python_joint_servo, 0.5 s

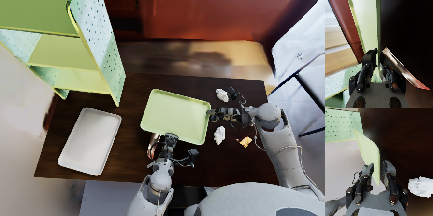R joints -69 -78 78 -88 -19 18 70, 438 -29 99, 24 81 -53, -8 -52 -85, 25. L joints 117 -67 -69 -123 168 -18 -14, 327 151 86, 85 -23 -48, -46 12 -88, 5. Camera 138 215 866, 39 -2 -92, 1 -100 3
right.servo_j([-1.206, -1.370, 1.355, -1.539, -0.332, 0.314, 1.220])
right.gripper.move(0.025)
left.servo_j([2.047, -1.173, -1.200, -2.147, 2.927, -0.312, -0.251])
left.gripper.move(0.005)

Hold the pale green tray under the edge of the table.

right.servo_j([-1.197, -1.355, 1.324, -1.527, -0.306, 0.318, 1.188])
right.gripper.move(0.000)
left.servo_j([2.046, -1.172, -1.200, -2.147, 2.925, -0.313, -0.251])
left.gripper.move(0.000)
